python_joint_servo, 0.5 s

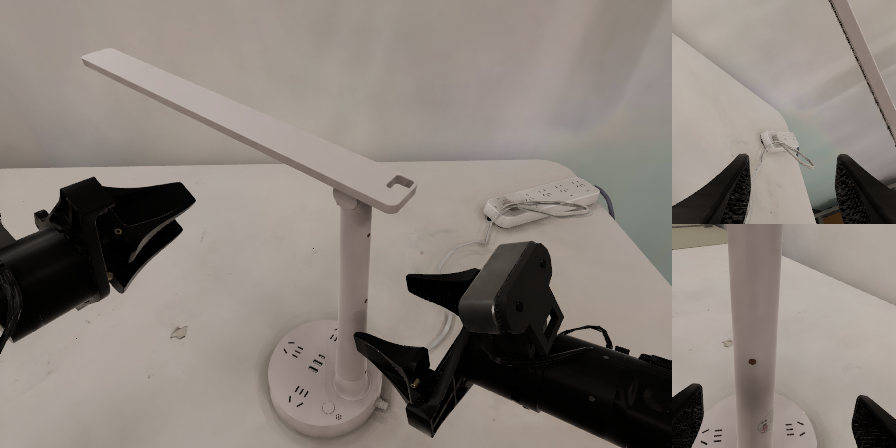R joints 18 68 -10 -37 -46 22, 223 -81 177, 60 75 -26, 78 -63 -1, 80. L joints -34 50 -17 8 -17 -66, 256 116 272, 82 -57 -10, -25 -50 83, 44. Camera 0 -27 474, 77 1 -64, 0 -100 -1
right.servo_j([0.322, 1.189, -0.179, -0.642, -0.797, 0.376])
right.gripper.move(0.080)
left.servo_j([-0.591, 0.864, -0.289, 0.148, -0.296, -1.151])
left.gripper.move(0.044)

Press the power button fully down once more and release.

right.servo_j([0.123, 1.143, -0.127, -0.954, -0.823, 0.516])
left.servo_j([-0.711, 0.917, -0.250, 0.111, -0.202, -0.796])
left.gripper.move(0.000)
